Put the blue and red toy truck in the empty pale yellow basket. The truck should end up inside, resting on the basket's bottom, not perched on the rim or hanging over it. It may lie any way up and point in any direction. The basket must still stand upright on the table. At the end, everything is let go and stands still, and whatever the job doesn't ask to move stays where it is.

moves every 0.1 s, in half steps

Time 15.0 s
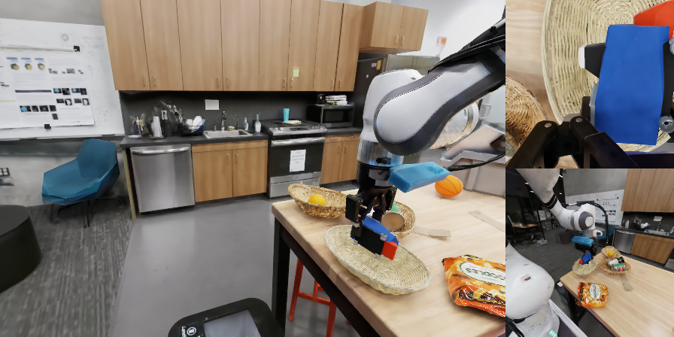C519 R572583375500600500412500452064e625459285

R503590498
R503568498
R503552498
R503534498
R503526498
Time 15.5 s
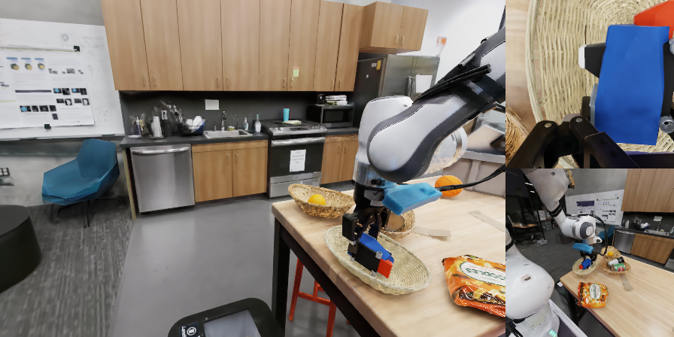C519 R572593375500600499412500452064e621459292

R505518497
R505514497
R507512496
R506510494
R506510494
R506510494
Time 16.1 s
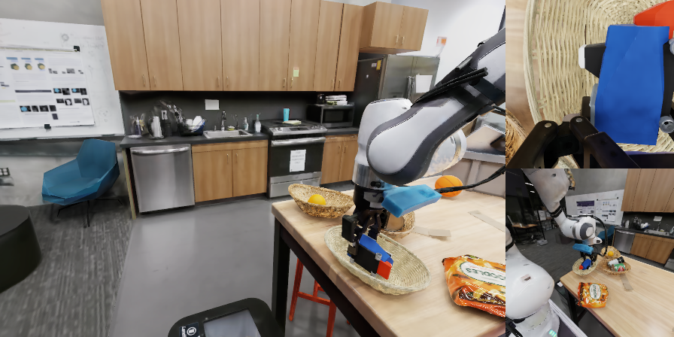C519 R572594375500600499412500452064e620459293

R504508495
R503506498
R503502501
hold
hold
hold
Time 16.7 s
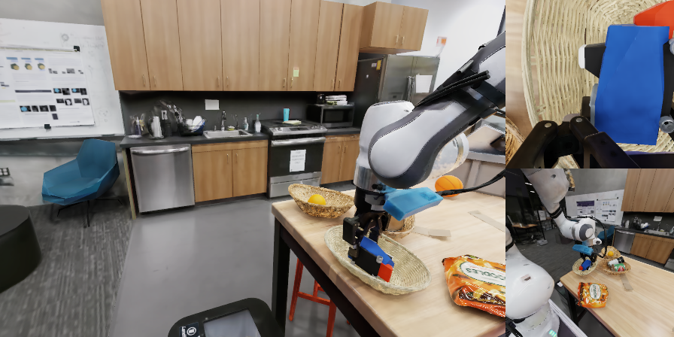C519 R572595374500600499412500452064e620459293

R503500501500500500517
R503500501500500500517
R503500501500500500517
R503500501500500500511
hold
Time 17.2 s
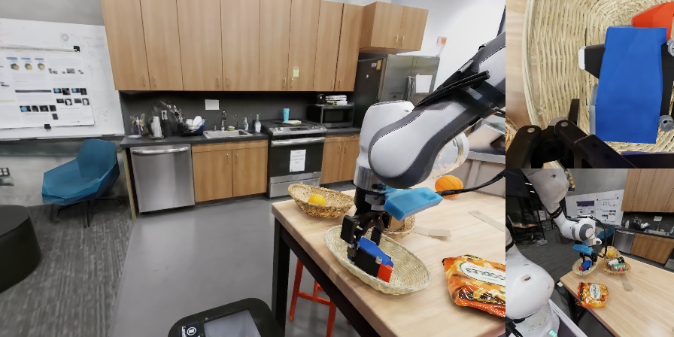C519 R572595374500600500412500453082e620459293

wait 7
R500486500
R500472500
R500438500
R502404499
R503376496
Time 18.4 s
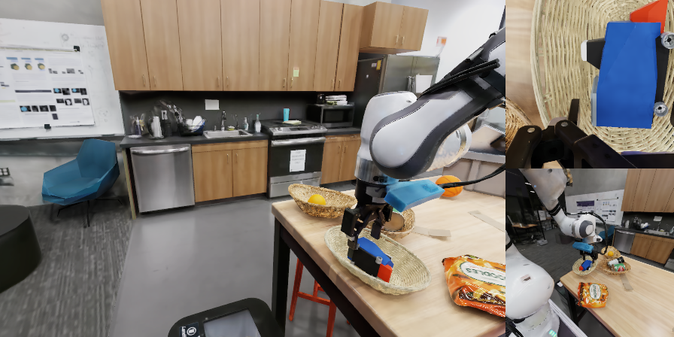C519 R572588375500600500412500452082e623459289

R502360495
R502376492
R503398489
R503436489
R501464490
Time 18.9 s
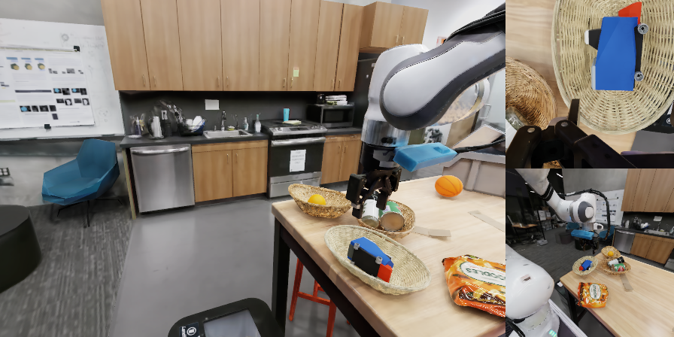C519 R573570376499600502412500453082e629460278

R500482491
R501490493
R499490494
R498490497
R496494497
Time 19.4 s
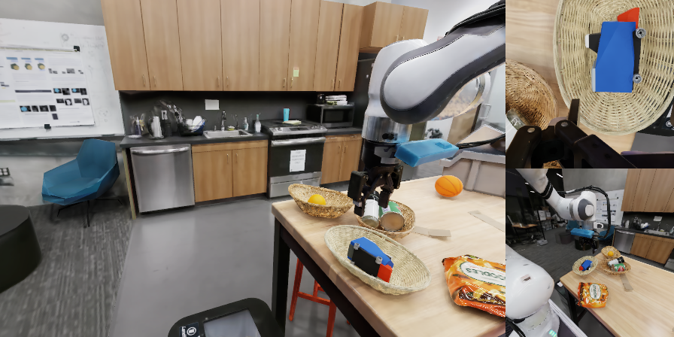C519 R573569375500600500412500453082e629460278

R496498497
R496500497
R496502497
R496502500
R496502500
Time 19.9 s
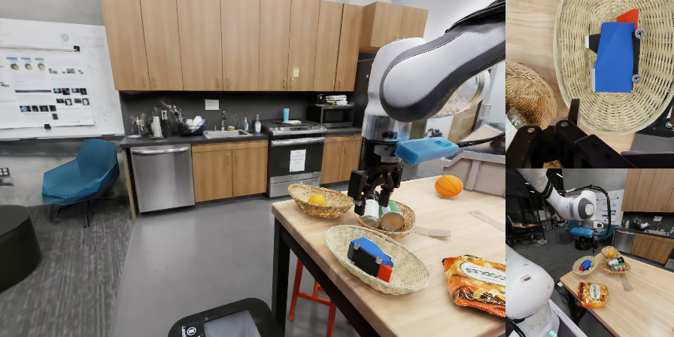C519 R573568375500600500412500452082e629460278

R496502500
R496502500
hold
hold
hold
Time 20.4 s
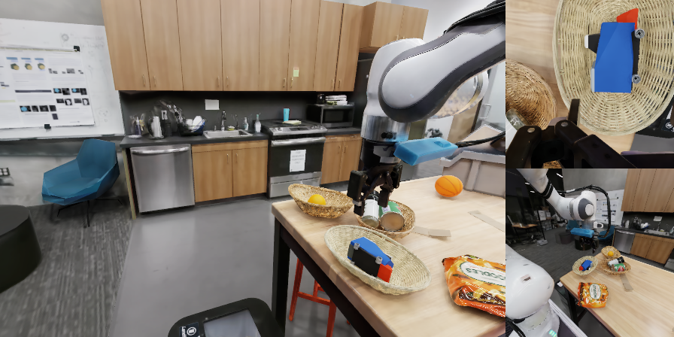C519 R573569375501600499412500452082e629460278

hold
hold
hold
hold
hold
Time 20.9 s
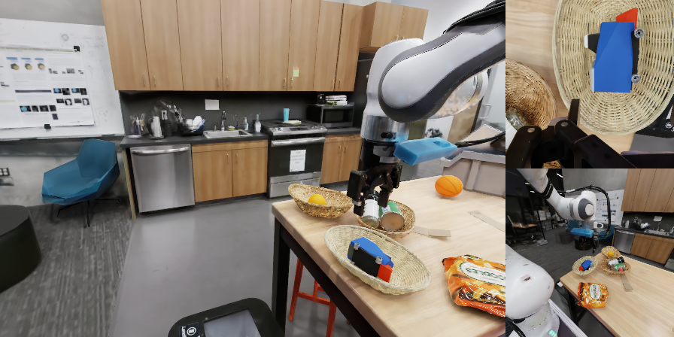C519 R573569375501600499412500452082e629460278

done
